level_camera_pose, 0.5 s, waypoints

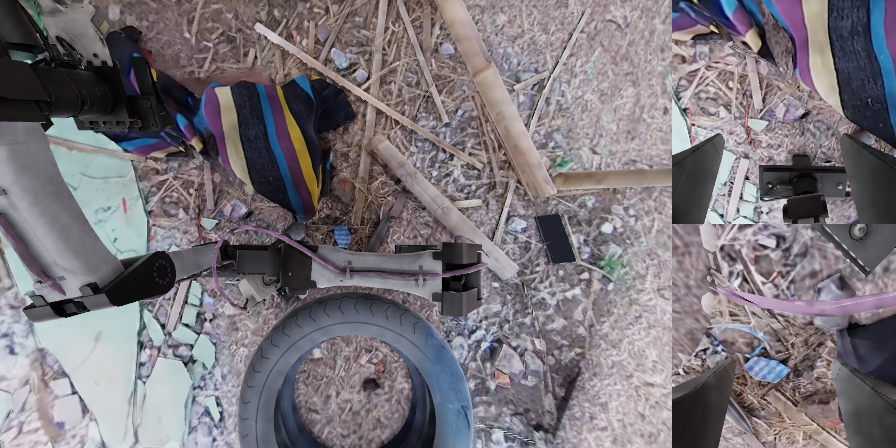R -101 654 -52, -29 93 -21, -63 -2 78, 73. L -347 446 224, -1 87 49, 100 1 1, 87. Camera 854, 1 100 7, 100 -1 0
R475664237471593479437498578073 L413612306499587549600501501087

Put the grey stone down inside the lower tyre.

R465686253467591477431493572074
